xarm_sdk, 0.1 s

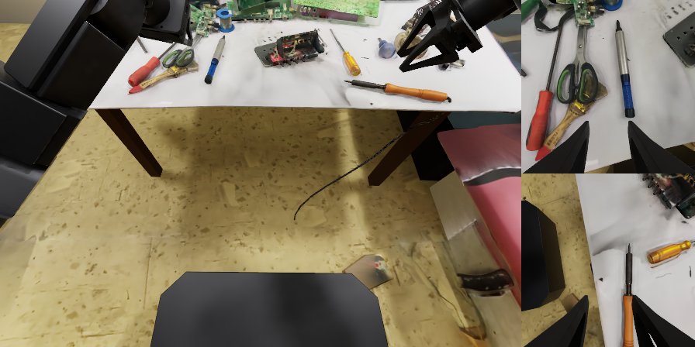R 615 -241 102, 10 52 -85, 98 -20 -1, 42. L 671 187 103, 52 -11 -85, -22 -98 0, 38. Base. Camera 215 24 365, 50 0 -87, 1 -100 0
right.set_servo_cartesian([615.3, -240.7, 101.6, -179.5, -32.1, 78.1])
right.set_gripper_position(361)
left.set_servo_cartesian([670.7, 187.2, 102.9, -179.9, -32.1, -12.6])
left.set_gripper_position(319)
base.move(0.0, 0.0, 0.0)

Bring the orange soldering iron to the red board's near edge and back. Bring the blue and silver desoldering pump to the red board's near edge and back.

right.set_servo_cartesian([616.8, -243.5, 98.7, -180.4, -31.6, 78.8])
right.set_gripper_position(358)
left.set_servo_cartesian([675.0, 191.5, 101.3, -179.3, -32.3, -10.8])
